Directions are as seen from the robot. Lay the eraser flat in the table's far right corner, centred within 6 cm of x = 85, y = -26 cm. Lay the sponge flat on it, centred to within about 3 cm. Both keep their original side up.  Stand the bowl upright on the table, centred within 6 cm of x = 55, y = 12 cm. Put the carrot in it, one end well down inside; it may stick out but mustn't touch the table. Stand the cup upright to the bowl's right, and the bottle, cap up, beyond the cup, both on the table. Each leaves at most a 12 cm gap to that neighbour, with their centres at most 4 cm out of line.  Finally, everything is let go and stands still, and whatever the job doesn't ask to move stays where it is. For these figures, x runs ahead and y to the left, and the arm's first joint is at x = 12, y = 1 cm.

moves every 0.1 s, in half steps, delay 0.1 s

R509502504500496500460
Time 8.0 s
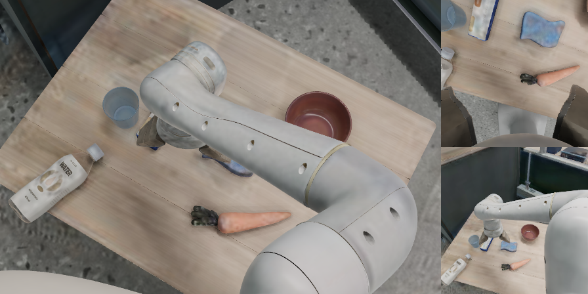C571 R484783350498600494402499519128e530668281

R518504505501492498460
R559516517503478495460
R591526529504462493460
R622536537506456490460
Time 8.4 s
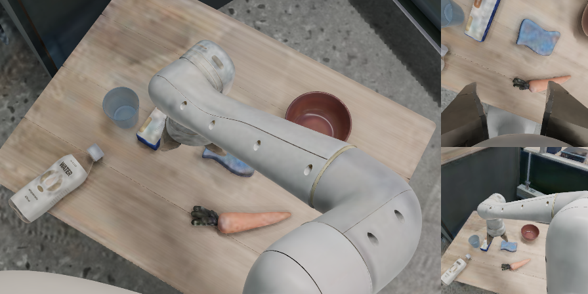C571 R494785354502600497400502500065e533670281

R632538540505450488471
R638550542505450488487
R636560541506448490500
R626582534506454490500
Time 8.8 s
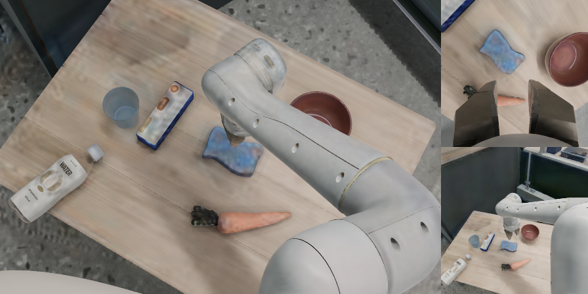C571 R521794363510599505410511459037e539676282

R614596529504462493500
R570568514501476496500
R540532503499490498500
R514508504
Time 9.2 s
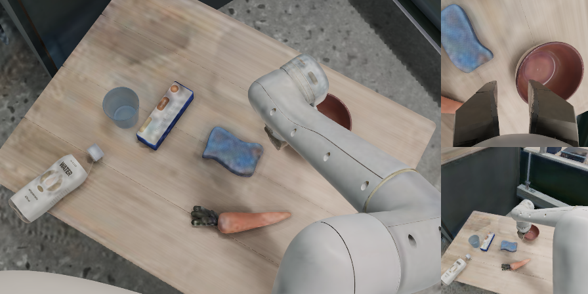C571 R536807368512599510421516441037e544683284

R508504500
hold
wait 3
R503510497
R505516495
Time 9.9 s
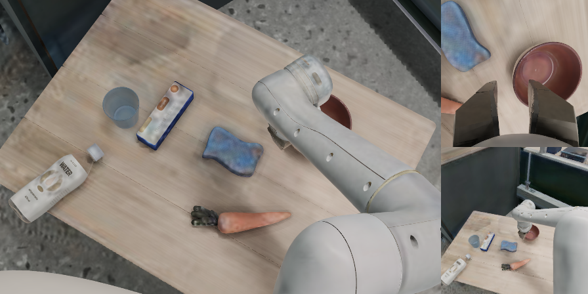C571 R537807368512599510421516441037e545684285

R507536496
R508552500
R506554500
R506544500
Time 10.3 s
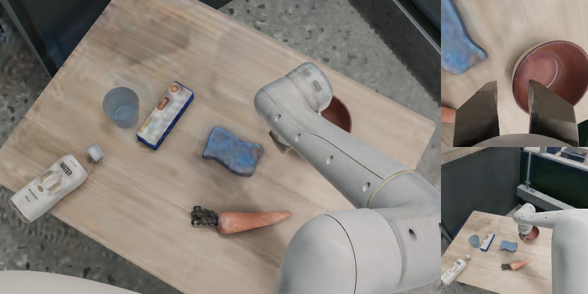C571 R539816368513599510421516441037e546687287

R502526501500502500463
R500512500500502500463
R500504500499500498479
R498502501500498500494
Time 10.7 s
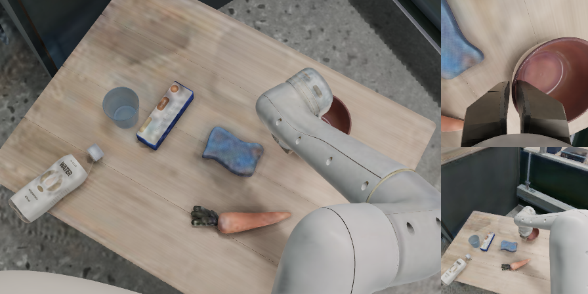C571 R539819368513599510420516442006e546689289

R498502501500498500495
R498502501500500500495
R493478498500498500495
R490456494500494500495
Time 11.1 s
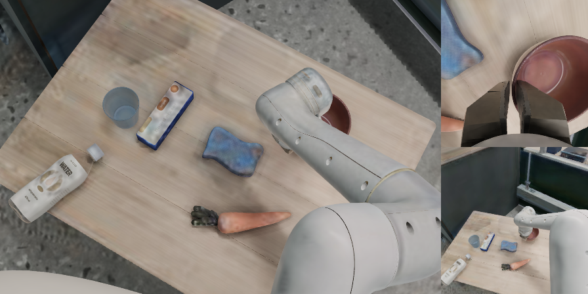C571 R539819367513599509421516441006e546687287

R466412481502478499495
R447382465502462499495
R422386449502446501495
R406404439504434501495
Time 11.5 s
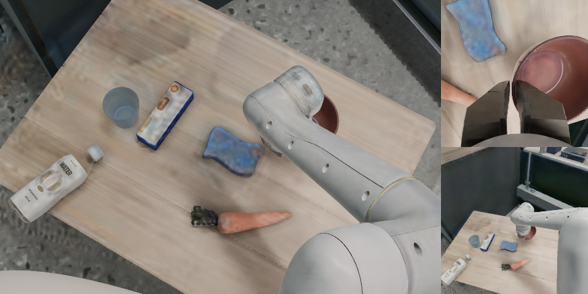C571 R528801359510599512440515422006e545678278

R397430429504432501495
R398444431504432501495
R399470428502430499495
R397490429502430501495
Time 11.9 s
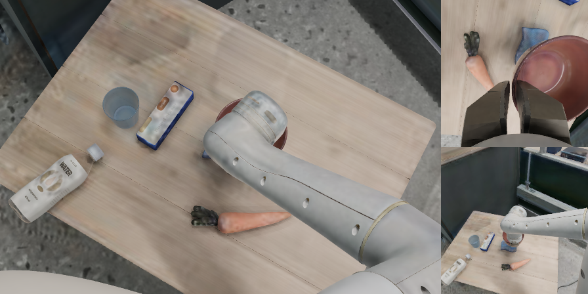C571 R507793343502599515488515402006e543669266

R394520426502430501495
R396538425502430499495
R401560428500432500495
R401576434501436502495
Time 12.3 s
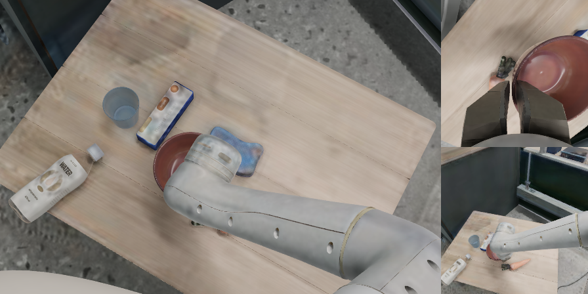C571 R486801328494599515537516409006e540669268

R428592450500454500495
R449598466498470501495
R474566482498486501495
R490532493
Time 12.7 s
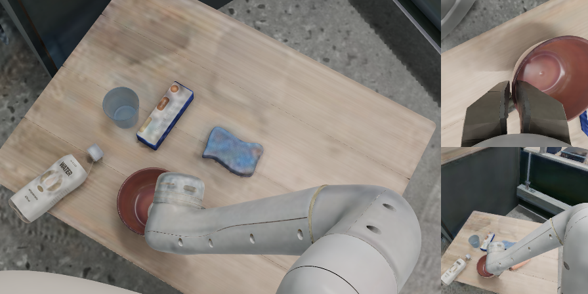C571 R476818320490599513558516420006e537675280

R497508503
R496502501
hold
hold
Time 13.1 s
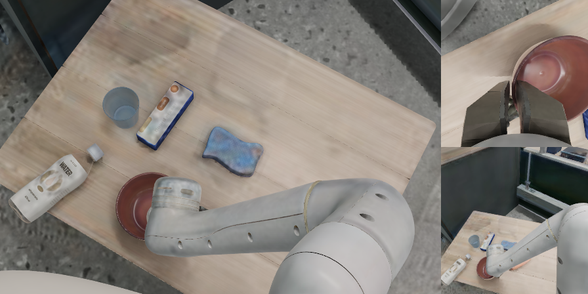C571 R476820320490599513558516420006e536677283

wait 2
R498498501500498500525
R498498501500500500525
R502484499500500500517
R503468497
R507436510
